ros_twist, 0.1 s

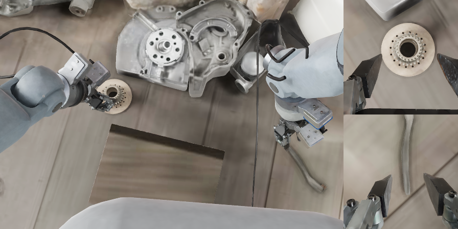R 366 -260 56, -25 -23 -94, -66 75 0, 41. L 460 217 70, 33 -27 -91, -64 -77 0, 70. Camera 90 20 1186, 28 2 -96, 8 -100 0

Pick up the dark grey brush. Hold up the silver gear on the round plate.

right_twist: {linear: {x: 0.005, y: 0.003, z: -0.002}, angular: {x: 0.00, y: 0.00, z: 0.00}}
right_gripper: {position: 0.039}
left_twist: {linear: {x: -0.001, y: -0.003, z: -0.002}, angular: {x: 0.00, y: 0.00, z: 0.00}}
left_gripper: {position: 0.068}
